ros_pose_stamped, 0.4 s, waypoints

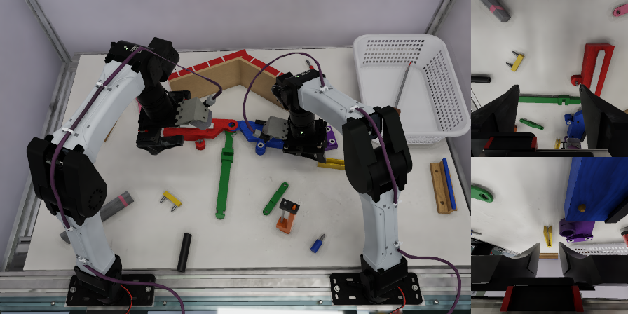R 334 -209 51, -7 -19 -98, 98 -20 -3, 42. L 319 188 171, -2 -16 -99, 100 -7 -1, 87. Camera -177 -14 929, 50 3 -87, 0 -100 -3
right_pose: {position: {x: 0.3340, y: -0.2090, z: 0.0507}, orientation: {x: 0.770, y: 0.629, z: -0.088, w: 0.052}}
right_gripper: {position: 0.0419}
left_pose: {position: {x: 0.3191, y: 0.1881, z: 0.1707}, orientation: {x: 0.730, y: 0.679, z: -0.062, w: 0.050}}
left_gripper: {position: 0.0875}

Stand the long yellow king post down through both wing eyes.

right_pose: {position: {x: 0.3200, y: -0.2450, z: 0.0547}, orientation: {x: 0.760, y: 0.628, z: -0.125, w: 0.107}}
right_gripper: {position: 0.0409}
left_pose: {position: {x: 0.3189, y: 0.1883, z: 0.1707}, orientation: {x: 0.726, y: 0.683, z: -0.063, w: 0.054}}
left_gripper: {position: 0.0882}
